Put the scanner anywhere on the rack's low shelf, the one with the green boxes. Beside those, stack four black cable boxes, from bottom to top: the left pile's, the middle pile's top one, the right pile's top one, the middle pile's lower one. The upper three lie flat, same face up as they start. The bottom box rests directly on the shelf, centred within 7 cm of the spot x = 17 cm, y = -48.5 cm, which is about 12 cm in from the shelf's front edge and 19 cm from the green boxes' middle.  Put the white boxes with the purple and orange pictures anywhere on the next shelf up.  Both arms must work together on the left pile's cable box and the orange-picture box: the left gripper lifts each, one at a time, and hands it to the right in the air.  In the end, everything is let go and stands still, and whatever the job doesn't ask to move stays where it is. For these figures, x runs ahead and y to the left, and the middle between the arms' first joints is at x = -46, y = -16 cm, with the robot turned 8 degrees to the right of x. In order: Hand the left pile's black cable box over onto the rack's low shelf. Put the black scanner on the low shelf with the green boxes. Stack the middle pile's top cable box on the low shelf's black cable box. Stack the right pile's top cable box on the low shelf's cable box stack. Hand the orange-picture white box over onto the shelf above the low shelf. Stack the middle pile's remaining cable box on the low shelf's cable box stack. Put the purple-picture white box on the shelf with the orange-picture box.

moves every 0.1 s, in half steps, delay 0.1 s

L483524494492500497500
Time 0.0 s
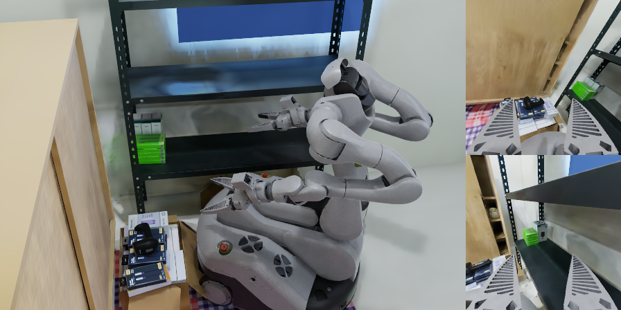C534 R524767704412533533534498594119e665730625 L477772585415538536520462590119e631732538

L464548486486502491500
L453558484481502490500e424586459
L464532495490502495500e441554452
L468532500488504496500
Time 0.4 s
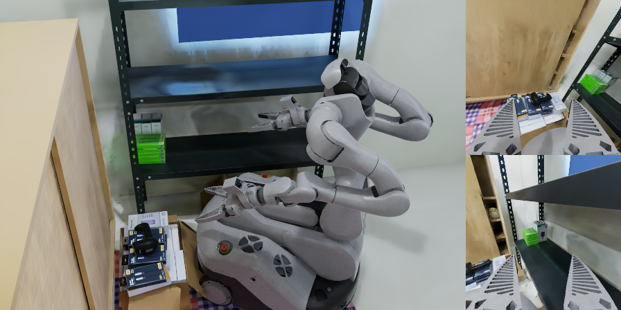C534 R524767704412533533534498594119e665730625 L470781582417546532519469593119e622743535

L461548489484502491500
L453556484481502490500
L464534490487502494500e438544484
L464534490487502494500e437538482
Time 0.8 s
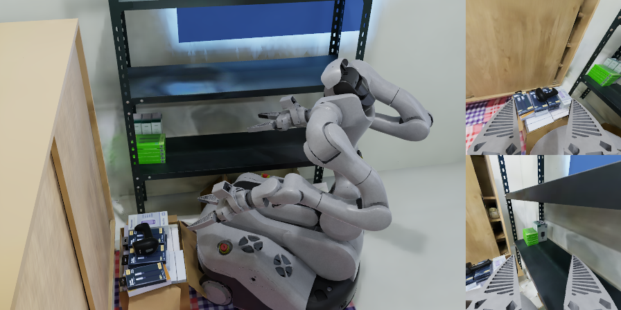C534 R524767704412533533534498594119e665730625 L463791580421554528518478596119e609753531

L459548488484502491500
L452556487484502491500
L466532490490500495500
L469536491489498494500
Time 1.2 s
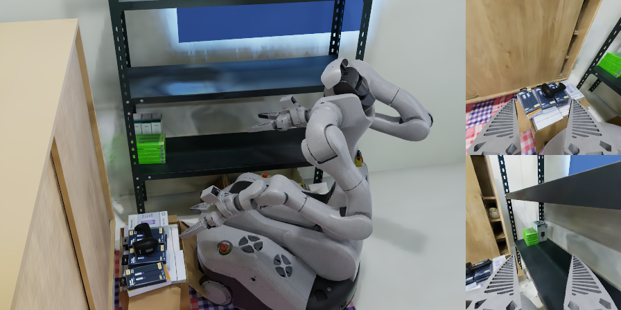C534 R524767704412533533534498594119e665730625 L456800578424561523518486597119e596760530

L463552489486496491500
L456554487486496491500
L455554490488492492500
L457560493489486489500
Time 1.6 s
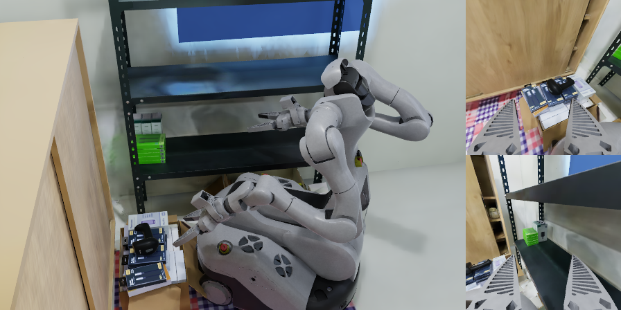C534 R524767704412533533534498594119e665730625 L449810576428568515514494599119e585766534

L466550496492486490500
L468550502496482491492e455520543
L467560502498476490492e457518555
L474546510500482494500
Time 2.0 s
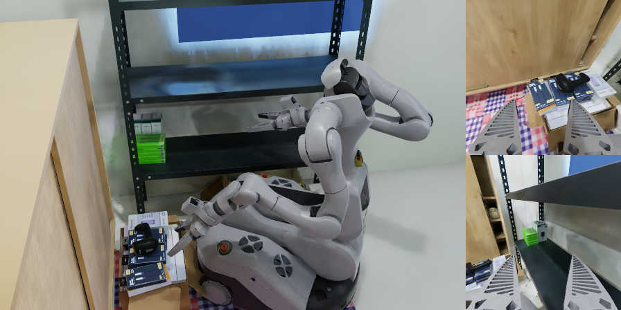C534 R524767704412533533534498594119e665730625 L443823574432573502500498600110e575770543

L475544514502478493495
L472558506501468491495
L479542517504478494500
L481536518505482496496e471502531
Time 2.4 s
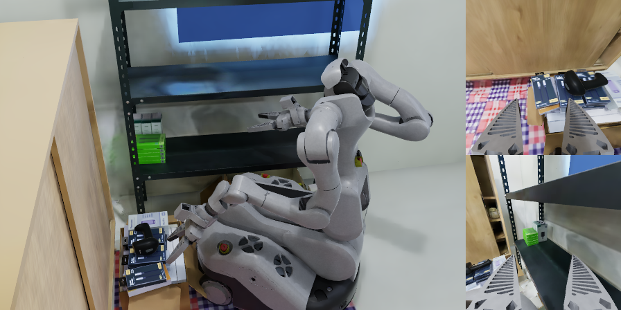C534 R524767704412533533534498594119e665730625 L439832577436577492485497599105e569772555

L481542505500480496500e468502521
L481542507500482496500
L487524510501490497500
L489520504
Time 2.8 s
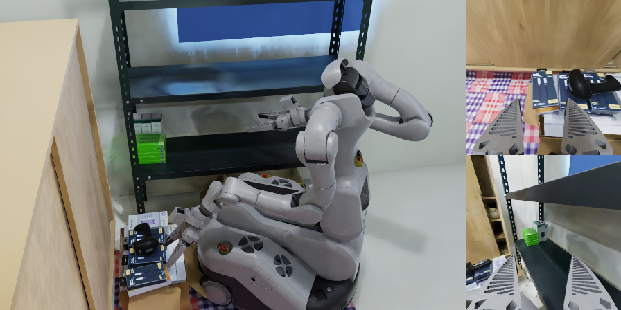C534 R524767704412533533534498594119e665730625 L436840578440579486474498596101e564772559

L490522497e485500484
L492522495e485500478
L492518495
L494514496
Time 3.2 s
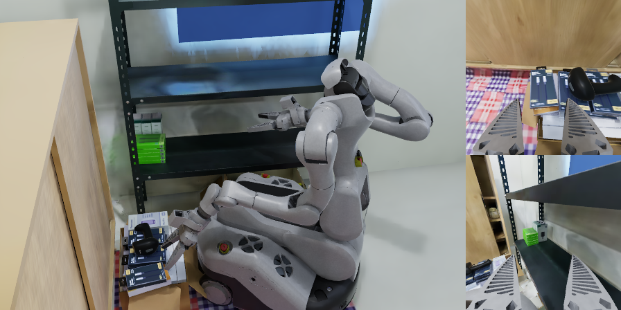C534 R524767704412533533534498594119e665730625 L435844577440579485473498596101e562772558

L494512502502498499500
L494510502
L494510502
L494512502e490500487
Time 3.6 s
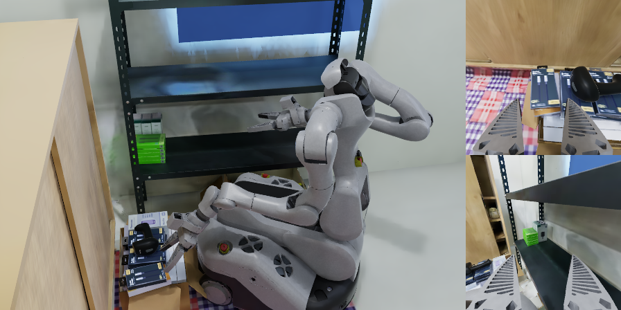C534 R524767704412533533534498594119e665730625 L434846577441579485472498596101e561772557

L496508501e492500486
L497502497
hold
hold
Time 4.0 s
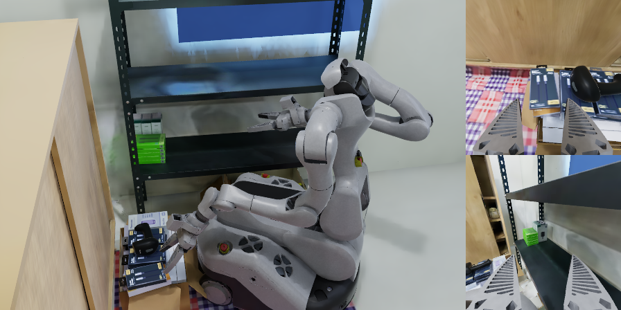C534 R524767704412533533534498594119e665730625 L433847577441579485472497596101e561772555

hold
L514512475500496500500
L528522450499494498500
L529524448
L530524450499496498500
L532528445500494500500
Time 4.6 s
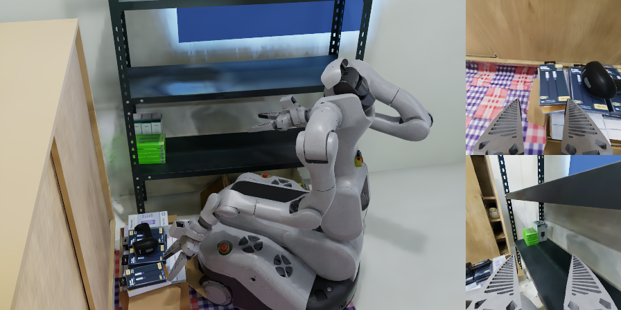C534 R524767704412533533534498594119e665730625 L438851568442579482469498595101e565772552

L529524452
L521524470499496498500
L512528480
L506534489e498498479
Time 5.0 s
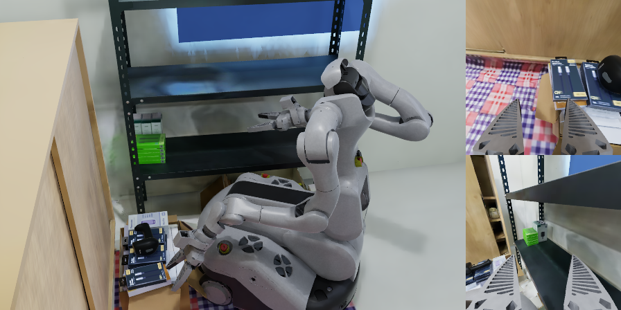C534 R524767704412533533534498594119e665730625 L442856561443580481466498594101e568772549

L505534492e496498478
L497524488
L493518488
L489508487
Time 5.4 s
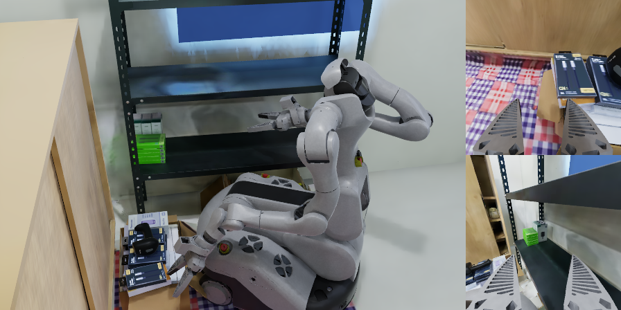C534 R524767704412533533534498594119e665730625 L442861560443580480466499594101e567772546

L488502481
L489498478
L492500480
L492502480
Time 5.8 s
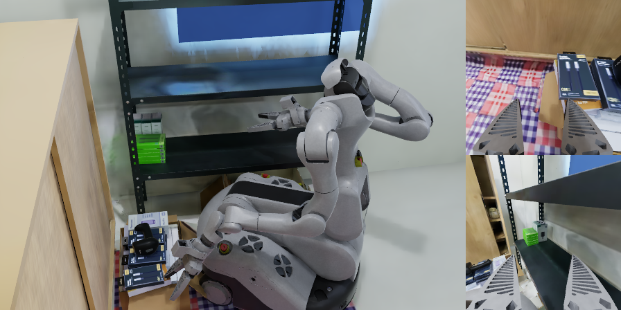C534 R524767704412533533534498594119e665730625 L440861556443580480466499594101e565771545

L492502480
L501486491
L512472504
L504464511
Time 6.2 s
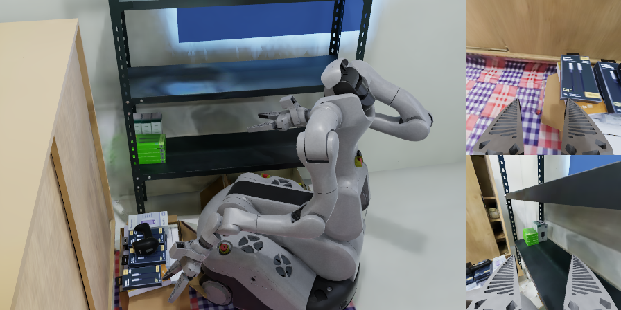C534 R524767704412533533534498594119e665730625 L439858554443579480466499594101e565771544

L495468515
L467478526
L445488536
L454494531
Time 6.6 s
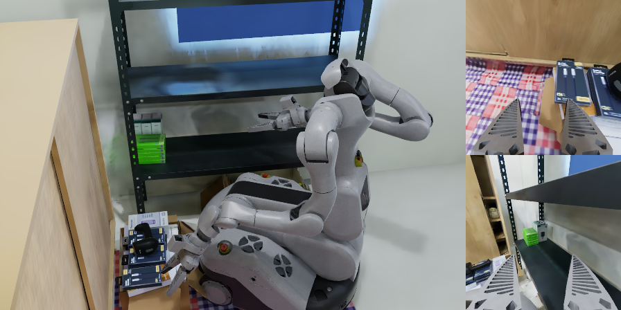C534 R524767704412533533534498594119e665730625 L434854558443580481466498594101e561772547

L455494528
L454496526
L455494528
L472494515
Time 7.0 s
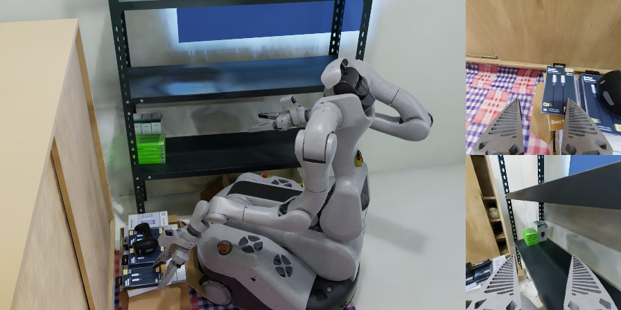C534 R524767704412533533534498594119e665730625 L426854564443580481466498594101e553771550

L477496513
L478498511
L477496513
L480496510
